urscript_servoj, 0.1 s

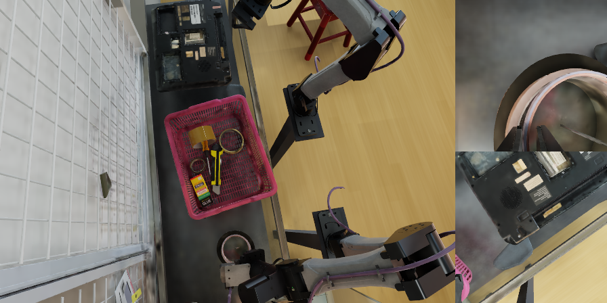R joints -50 73 89 -78 -7 -12, 193 -426 310, 39 -28 -88, -59 -81 -1, 89. L joints 10 81 35 -15 16 7, 310 236 63, 51 -19 -84, -8 -98 18, 8. Camera 324 130 928, -4 -27 -96, -99 16 0
servoj([-0.8698, 1.2770, 1.5606, -1.3673, -0.1144, -0.2050]) # right
rq_move(0) # right
servoj([0.1658, 1.4088, 0.6047, -0.2554, 0.2794, 0.1261]) # left
rq_move(232) # left

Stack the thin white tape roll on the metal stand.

servoj([0.1716, 1.4130, 0.6037, -0.2527, 0.2822, 0.1316]) # left
rq_move(199) # left
